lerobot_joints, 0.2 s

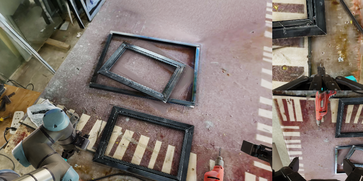R joints 45 -126 110 -96 -70 -41, 379 -319 428, 48 1 -88, -2 100 0, 87. L joints 69 -106 150 -134 -90 -109, 294 292 45, 0 0 -100, -100 2 0, 1. Camera 87 -64 1011, 51 19 -84, 34 -94 0
{"right_j1.pos": 44.9, "right_j2.pos": -126.0, "right_j3.pos": 110.1, "right_j4.pos": -95.6, "right_j5.pos": -69.9, "right_j6.pos": -41.2, "right_grip.pos": 100, "left_j1.pos": 69.3, "left_j2.pos": -106.4, "left_j3.pos": 150.0, "left_j4.pos": -134.3, "left_j5.pos": -89.9, "left_j6.pos": -109.2, "left_grip.pos": 1}

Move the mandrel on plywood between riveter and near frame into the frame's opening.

{"right_j1.pos": 44.9, "right_j2.pos": -126.0, "right_j3.pos": 110.1, "right_j4.pos": -95.6, "right_j5.pos": -69.9, "right_j6.pos": -41.2, "right_grip.pos": 100, "left_j1.pos": 64.6, "left_j2.pos": -106.1, "left_j3.pos": 147.2, "left_j4.pos": -131.8, "left_j5.pos": -89.9, "left_j6.pos": -110.0, "left_grip.pos": 0}
